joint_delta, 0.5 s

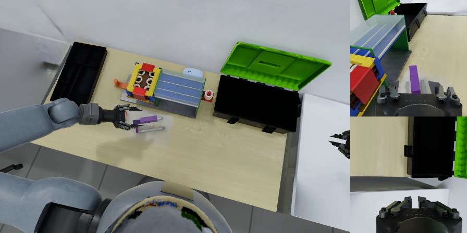R joints -62 -55 0 110 46 12 -32, 394 -477 271, 34 0 -94, 94 1 34, 14. L joints 63 14 8 -118 -52 -15 26, 339 218 122, 33 -72 -61, -94 -32 -12, 63. Camera 124 8 948, 30 8 -95, 25 -97 0

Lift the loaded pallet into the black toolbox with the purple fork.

R500500500500500500500501 L510476517526437485523499
